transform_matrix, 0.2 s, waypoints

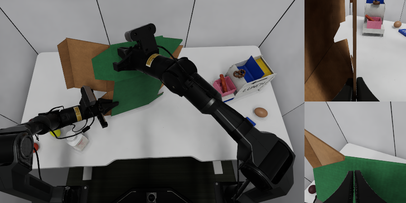R 382 80 407, 62 67 -40, 60 -74 -31, 0. L 330 135 167, 42 -86 -29, -90 -44 2, 3. Camera 1 -1 880, 42 -1 -91, -1 -100 0
right matrix: 0.504 0.600 0.621 0.382 0.047 -0.737 0.674 0.080 0.863 -0.311 -0.399 0.407; gripper: 0.000
left matrix: 0.142 -0.898 0.416 0.330 -0.253 -0.439 -0.862 0.135 0.957 0.017 -0.290 0.167; gripper: 0.003

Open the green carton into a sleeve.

right matrix: 0.511 0.601 0.614 0.402 0.051 -0.735 0.676 0.082 0.858 -0.314 -0.406 0.379
left matrix: 0.086 -0.908 0.410 0.329 -0.272 -0.417 -0.867 0.133 0.958 -0.036 -0.283 0.171; gripper: 0.000
